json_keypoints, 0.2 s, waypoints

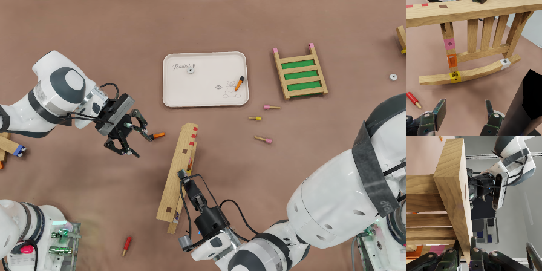R 114 77 205, 86 51 -1, 1 1 100, 13. L 218 207 136, -44 -59 -68, -83 56 5, 53. Camera -82 7 1034, 35 2 -94, -1 -100 -2
{"right": {"points": [10.8, 15.2, 206.6, 113.5, 76.7, 188.6, 113.8, 77.1, 221.2]}, "left": {"points": [271.0, 277.2, 217.5, 188.3, 227.2, 137.6, 248.6, 186.7, 133.7]}}

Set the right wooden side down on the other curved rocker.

{"right": {"points": [9.9, 20.1, 200.8, 112.5, 82.3, 189.5, 112.6, 82.5, 209.7]}, "left": {"points": [271.1, 277.1, 217.6, 188.0, 227.4, 137.7, 248.9, 186.6, 133.6]}}
